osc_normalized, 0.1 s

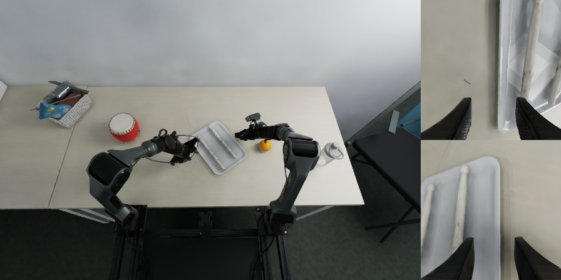R 395 -181 59, 30 68 -67, 54 -70 -47, 37. L 275 49 73, 18 -47 -87, 52 -70 49, 39. Camera -138 -23 999, 47 -1 -88, 1 -100 2

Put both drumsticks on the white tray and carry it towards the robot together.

[0.001, 0.003, 0.002, 0.000, -0.006, 0.002, 0.24, -0.001, -0.002, -0.001, 0.000, 0.000, 0.000, 0.20]
